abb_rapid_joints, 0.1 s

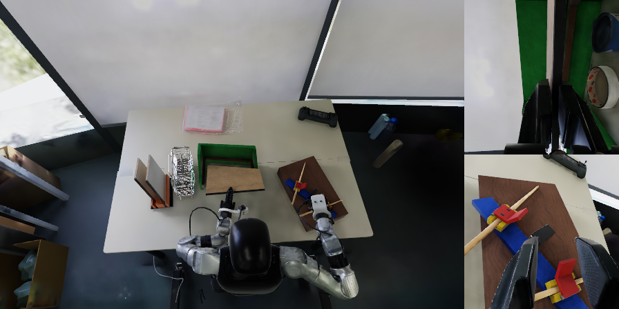R joints 38 -61 -48 -46 67 45 -12, 247 -303 168, 89 -16 -42, 0 -94 35, 31. L joints -28 36 -74 -33 69 72 -12, 308 54 123, 98 -21 -6, -6 0 -100, 6. Camera -99 42 1175, 49 0 -87, -3 -100 -2
T_ROB_R: MoveAbsJ [37.9,-61.0,-47.8,-46.1,67.3,44.8,-12.1], vmax, fine, tool0;
T_ROB_R: g_MoveTo 30.7;
T_ROB_L: MoveAbsJ [-27.9,35.8,-73.7,-32.9,68.8,72.2,-12.0], vmax, fine, tool0;
T_ROB_L: g_MoveTo 6.0;

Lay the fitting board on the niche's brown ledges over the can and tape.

T_ROB_R: MoveAbsJ [32.2,-59.6,-38.1,-50.4,74.7,49.8,-37.7], vmax, fine, tool0;
T_ROB_R: g_MoveTo 30.2;
T_ROB_L: MoveAbsJ [-28.1,35.7,-74.0,-33.0,70.2,72.5,-11.5], vmax, fine, tool0;
T_ROB_L: g_MoveTo 0.0;
